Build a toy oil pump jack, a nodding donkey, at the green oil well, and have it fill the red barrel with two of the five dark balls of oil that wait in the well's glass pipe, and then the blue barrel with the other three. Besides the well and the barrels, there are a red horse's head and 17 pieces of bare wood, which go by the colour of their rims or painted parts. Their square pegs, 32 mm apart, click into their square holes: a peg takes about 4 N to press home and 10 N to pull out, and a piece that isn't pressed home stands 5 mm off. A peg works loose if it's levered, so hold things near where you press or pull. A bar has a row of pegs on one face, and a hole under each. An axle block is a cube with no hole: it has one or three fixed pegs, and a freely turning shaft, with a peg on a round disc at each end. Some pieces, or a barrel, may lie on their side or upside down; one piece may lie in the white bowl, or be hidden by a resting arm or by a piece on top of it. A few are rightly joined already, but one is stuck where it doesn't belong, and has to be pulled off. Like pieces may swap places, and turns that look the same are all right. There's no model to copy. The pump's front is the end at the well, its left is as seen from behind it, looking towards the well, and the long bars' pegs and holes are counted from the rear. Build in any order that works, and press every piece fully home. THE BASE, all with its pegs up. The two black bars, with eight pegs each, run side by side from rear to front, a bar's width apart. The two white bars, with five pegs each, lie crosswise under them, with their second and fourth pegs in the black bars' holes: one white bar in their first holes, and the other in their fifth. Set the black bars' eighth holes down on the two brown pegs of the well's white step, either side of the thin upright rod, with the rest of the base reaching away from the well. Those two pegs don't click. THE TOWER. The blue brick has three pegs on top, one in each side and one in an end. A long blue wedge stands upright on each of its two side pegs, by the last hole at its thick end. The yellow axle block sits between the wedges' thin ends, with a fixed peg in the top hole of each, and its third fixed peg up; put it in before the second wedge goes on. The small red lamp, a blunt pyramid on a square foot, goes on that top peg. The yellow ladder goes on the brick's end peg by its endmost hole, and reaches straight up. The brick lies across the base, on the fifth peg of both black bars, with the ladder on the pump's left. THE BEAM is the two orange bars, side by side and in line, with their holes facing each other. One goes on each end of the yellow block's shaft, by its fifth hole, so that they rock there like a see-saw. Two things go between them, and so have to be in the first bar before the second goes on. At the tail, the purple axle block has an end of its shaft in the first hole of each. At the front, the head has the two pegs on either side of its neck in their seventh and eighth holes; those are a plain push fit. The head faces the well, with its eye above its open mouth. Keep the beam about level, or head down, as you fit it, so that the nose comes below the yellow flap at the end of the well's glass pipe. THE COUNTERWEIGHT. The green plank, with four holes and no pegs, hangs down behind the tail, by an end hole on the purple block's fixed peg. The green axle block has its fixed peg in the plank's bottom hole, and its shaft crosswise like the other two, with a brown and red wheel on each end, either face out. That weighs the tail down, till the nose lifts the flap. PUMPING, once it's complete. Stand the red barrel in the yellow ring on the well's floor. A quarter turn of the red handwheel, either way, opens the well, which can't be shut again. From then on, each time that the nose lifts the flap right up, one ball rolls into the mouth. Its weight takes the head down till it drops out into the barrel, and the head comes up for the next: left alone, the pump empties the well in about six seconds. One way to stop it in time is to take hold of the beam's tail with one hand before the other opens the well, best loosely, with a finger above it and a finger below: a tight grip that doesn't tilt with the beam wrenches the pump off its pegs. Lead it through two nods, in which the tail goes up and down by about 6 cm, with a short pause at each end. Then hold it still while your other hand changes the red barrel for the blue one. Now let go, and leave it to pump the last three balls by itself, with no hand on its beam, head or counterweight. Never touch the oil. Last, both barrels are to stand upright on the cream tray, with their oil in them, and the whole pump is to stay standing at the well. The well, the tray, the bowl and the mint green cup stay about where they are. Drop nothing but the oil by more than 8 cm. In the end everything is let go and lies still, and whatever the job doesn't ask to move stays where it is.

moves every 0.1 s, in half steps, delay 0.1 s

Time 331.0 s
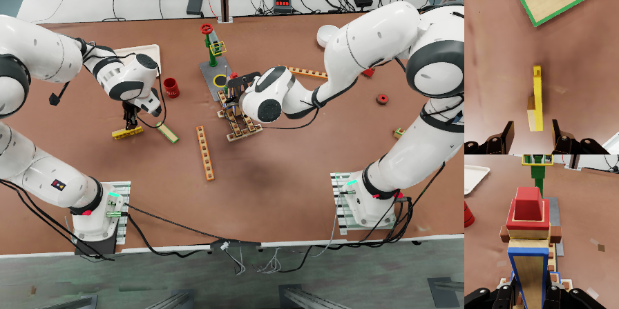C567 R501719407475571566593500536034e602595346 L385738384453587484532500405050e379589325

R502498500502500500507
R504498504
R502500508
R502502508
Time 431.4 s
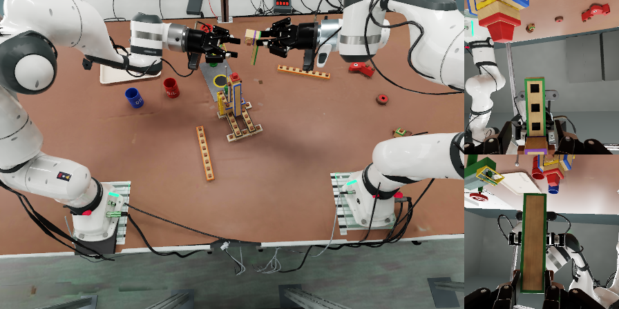C567 R518651414404522517484507402031e623587303 L504665416598504483517492598055e384598344

hold
hold
R498506502
R498506500
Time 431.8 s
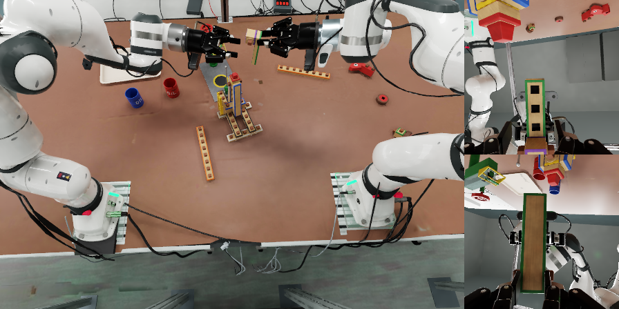C567 R518651414404522518483508402031e623587301 L504665416598504483517492598055e384598344

R498506500
R498506500
R498504500
R498504502
R498502502
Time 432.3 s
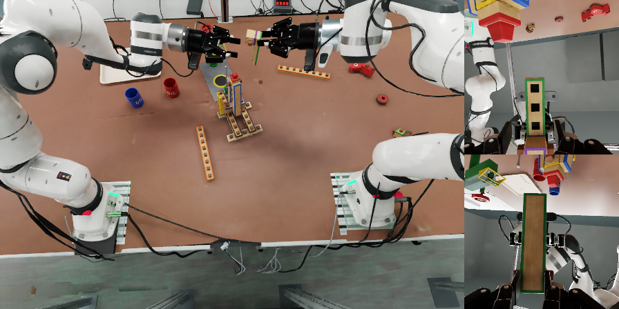C567 R518651413404523518483508402031e623587301 L504665416598504483517492598055e384598344

R498502502
R498502502 L506500498
R498502502 L512500497
R498502504 L528500494502500502500
R498502504 L541500492
R498500504 L550500493
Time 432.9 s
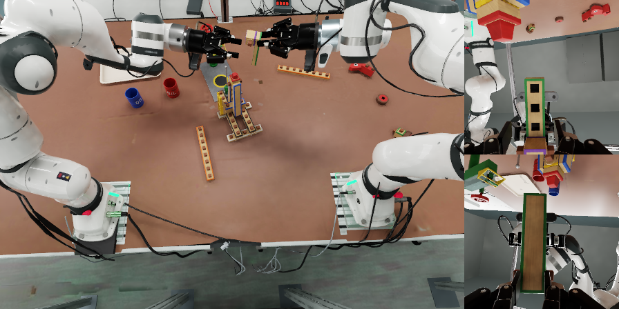C567 R518651413404523518484508402031e623587301 L506665416598505483517492598055e384598344

R498500504 L550502493
R498500504 L542504496
R498500504 L534506500
R498500504 L528504504
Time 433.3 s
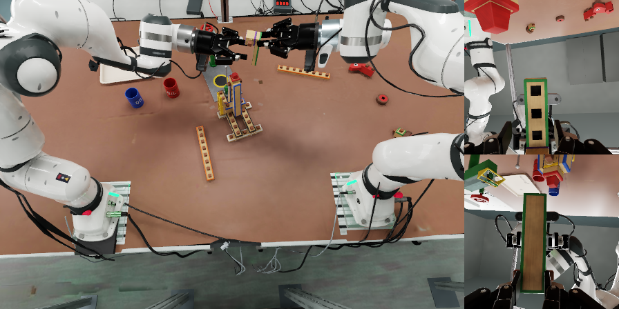C567 R518651413404523518484508402031e623587301 L513664414598506483517491598055e386598344

R498500504 L524504503
R498500504 L522502503
R498500504 L522502503
R498500504 L522502501
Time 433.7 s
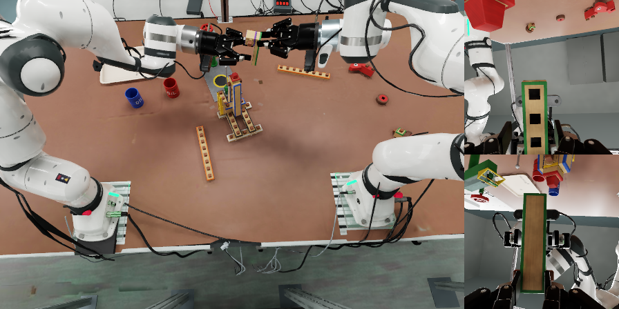C567 R518651413404523518484508402031e623587301 L516665414598506483517492598055e387599345

R498500504 L518502503
L516502503
L510502503
L508502504
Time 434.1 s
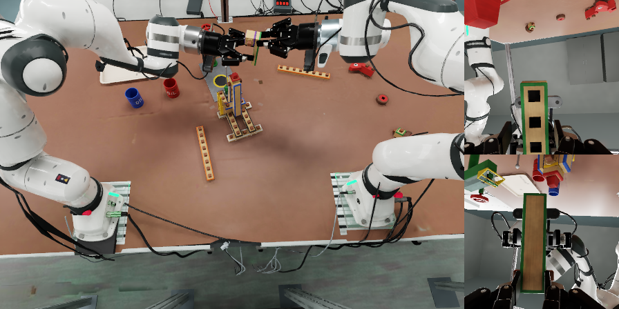C567 R518652413404523518484508402031e623587302 L518665413598506483518491598055e388600346

L506502504
L504502504
L504502504
L504500502
L504500502
L504500502
hold
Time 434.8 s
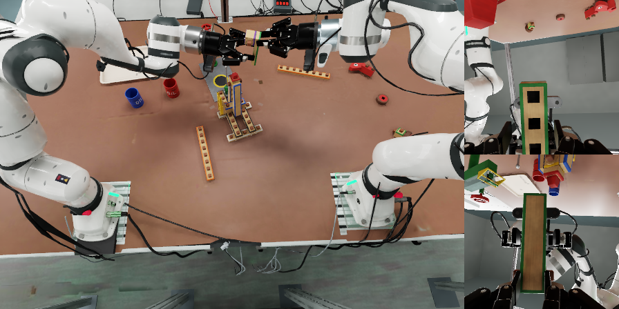C567 R518652414404523518484508402031e623587302 L519665414598505483517492598055e389600346

L502500500500500502460
L500500500500500502460
L500500500500500502460
L498500498500500500462
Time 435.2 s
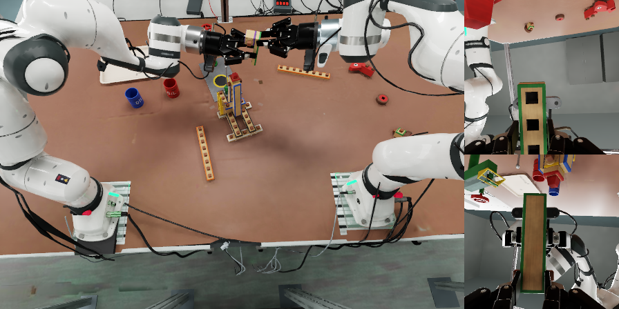C567 R518652414404523518484508402031e623587302 L519665414598506483517491598035e389600346

L498500498500500500469
L498500498500500500469
L498500498500500500469
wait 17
R502498500500500500514
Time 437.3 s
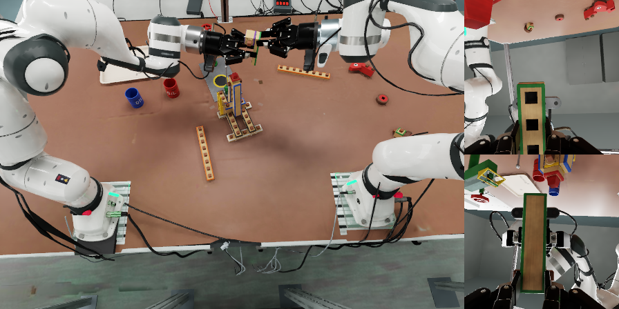C567 R518652414404523518484508402031e623587302 L519665414598506483517491598031e389600346

R502498500500500500512
R502500500500500500512
R502500500500500500508
L500496500
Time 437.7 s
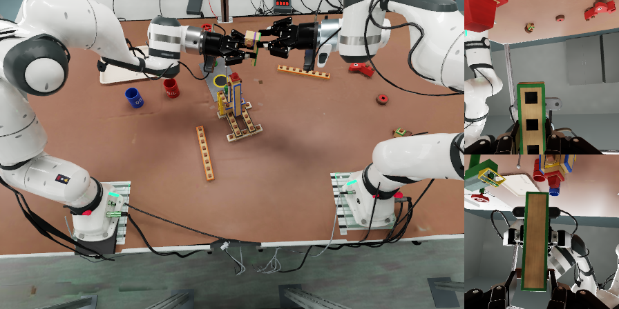C567 R518652414404523518484509402043e623587302 L519666414598506483517492598031e389600346

L500492502
L500492502
L500492502
L500492502
L500492502
L500494502
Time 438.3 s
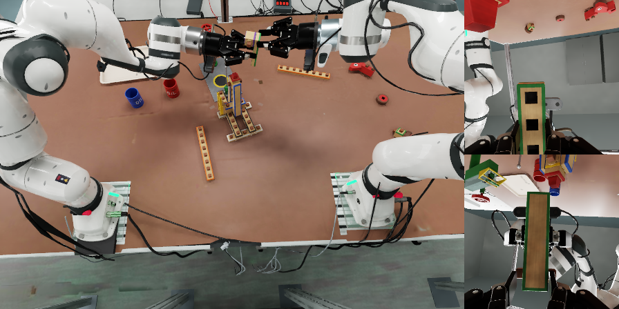C567 R518652414404523518484509402043e623587302 L519666414598506483517492598031e389600346

R508498496
R514496495
R535492492 L502510494502500504490
R553488487 L503520486501500510490
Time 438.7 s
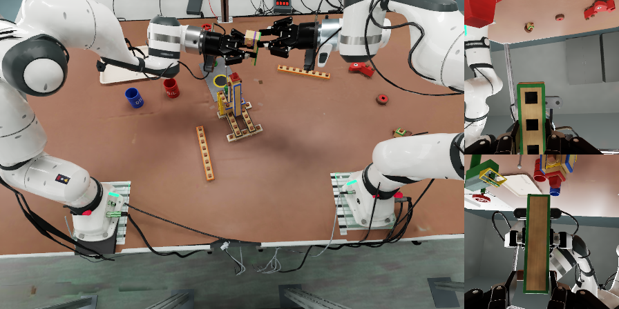C567 R518651414404523518483509402043e623587302 L519665414598506483517491598031e389600346

R573488484500500498500 L504544466505500522490
R585488483502502496500 L505566444508500533490
R567490482 L503560444506502530490
R563504488508500492500 L498564434508504535490
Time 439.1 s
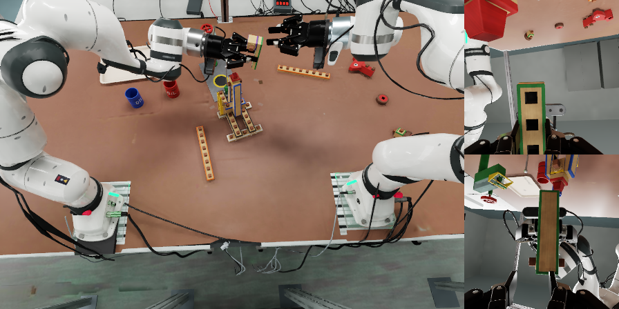C567 R527650415405523519483510402043e625588298 L521670411598512485516491598031e389599344

R560516496513500489500 L492570431510504541490
R558522501515500489500 L490570437508504541490
R561532516523500485506 L490574431508504543490
R565540524529500482506 L490576429507504545490
